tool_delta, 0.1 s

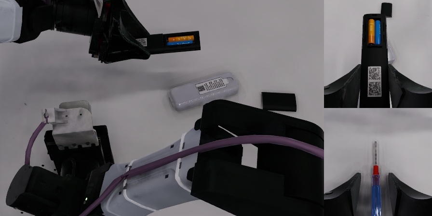R -135 676 359, -8 28 96, 99 -4 10, 46. L -34 558 486, 97 26 3, 3 -1 -100, 40. Camera 696, 0 85 53, 100 0 0

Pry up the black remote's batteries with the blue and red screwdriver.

R495501497500502502496 L500500500500500500460
